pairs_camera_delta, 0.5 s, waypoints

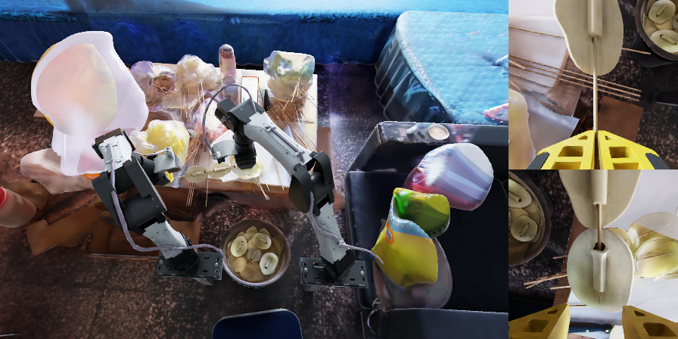R -35 -33 900, -4 44 90, -21 -88 42, 33. L -284 28 906, 49 32 81, 22 85 -47, 1. Camera 1363, 0 -48 -88

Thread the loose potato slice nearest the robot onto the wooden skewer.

R: position x=+67 y=+0 z=-30 rotation rx=-0.6 ry=+2.1 rz=+2.5 | L: rotation rx=+0.0 ry=+0.1 rz=-0.1 grip=-1
